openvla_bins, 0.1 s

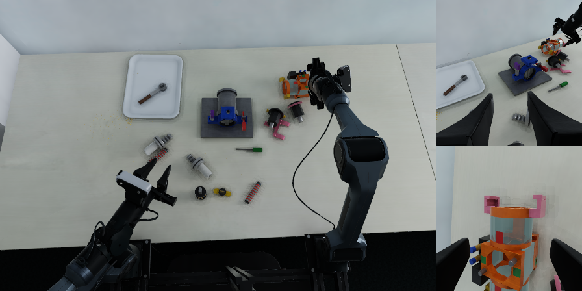R 334 -213 1051, 15 -20 97, 16 97 18, 84. L -152 56 809, 42 -75 52, 90 42 -13, 42. Camera 993, 1 -34 -94

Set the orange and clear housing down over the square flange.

129 127 132 128 128 128 215 128 128 128 128 128 128 109
